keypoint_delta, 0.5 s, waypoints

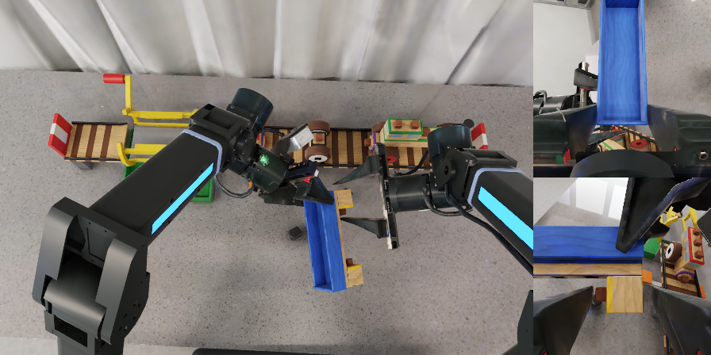R 122 648 184, -86 52 4, -11 -25 96, 57. L 79 630 178, 80 51 -32, -49 86 16, 52. Camera 845, -1 94 33, 100 1 0

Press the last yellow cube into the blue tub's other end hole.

R512494500502501495501500504 L441513478514478518482556562
